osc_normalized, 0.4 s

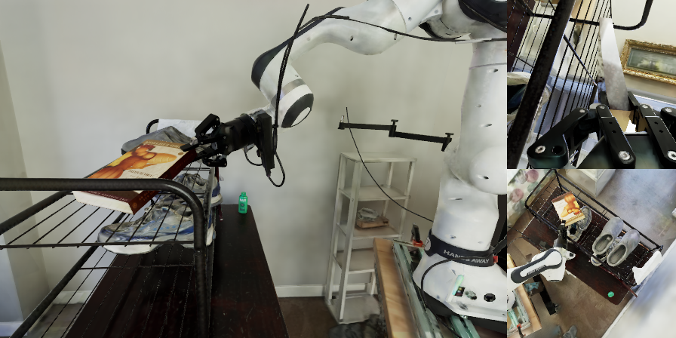R 610 231 386, 50 82 -29, 3 32 95, 26. Camera 288 682 510, 33 -90 -27, -93 -36 5

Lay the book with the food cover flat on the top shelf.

[-0.002, 0.000, -0.001, 0.001, 0.006, 0.000, 1.00]
